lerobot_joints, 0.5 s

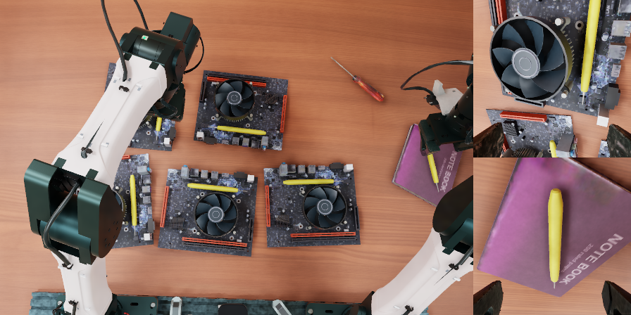R joints -22 132 113 -84 10 -30, 355 -423 79, -27 -7 -96, 16 -99 3, 67. L joints -18 126 110 -79 -20 -15, 406 183 119, 3 34 -94, -5 -94 -34, 69. Camera 148 1 863, 21 0 -98, 4 -100 1
{"right_j1.pos": -21.5, "right_j2.pos": 132.3, "right_j3.pos": 113.0, "right_j4.pos": -83.7, "right_j5.pos": 10.1, "right_j6.pos": -29.5, "right_grip.pos": 74, "left_j1.pos": -18.2, "left_j2.pos": 126.1, "left_j3.pos": 110.1, "left_j4.pos": -79.0, "left_j5.pos": -19.8, "left_j6.pos": -14.9, "left_grip.pos": 76}

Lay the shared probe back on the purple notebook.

{"right_j1.pos": -21.6, "right_j2.pos": 127.8, "right_j3.pos": 114.9, "right_j4.pos": -85.4, "right_j5.pos": 10.4, "right_j6.pos": -29.3, "right_grip.pos": 77, "left_j1.pos": -18.2, "left_j2.pos": 126.2, "left_j3.pos": 109.8, "left_j4.pos": -78.5, "left_j5.pos": -19.9, "left_j6.pos": -14.8, "left_grip.pos": 77}
